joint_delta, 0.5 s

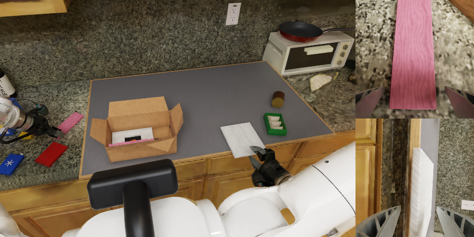R joints 77 -33 -161 -124 0 3 -74, 331 -401 67, 95 18 -25, 24 5 97, 45. L joints -18 -52 61 -46 -95 22 -47, 626 353 19, 40 -30 -87, -59 -81 0, 71. Camera -118 -31 735, 71 -14 -69, -19 -98 0

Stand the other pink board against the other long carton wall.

R500501500500501500500499 L514498497506496492504501
